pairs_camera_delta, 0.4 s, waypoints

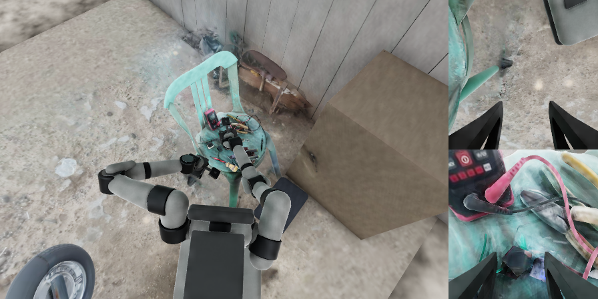R 5 -96 1522, -21 -27 94, 96 -25 15, 44. L -123 116 1279, -1 47 88, -44 79 -42, 43. Camera 1319, 2 -47 -88

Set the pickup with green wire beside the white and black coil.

R: position x=-3 y=+2 z=+5 rotation rx=+0.3 ry=-0.5 rz=-0.1 grip=+1 | L: position x=+0 y=+0 z=+0 rotation rx=+0.1 ry=+0.0 rz=+0.0 grip=+1
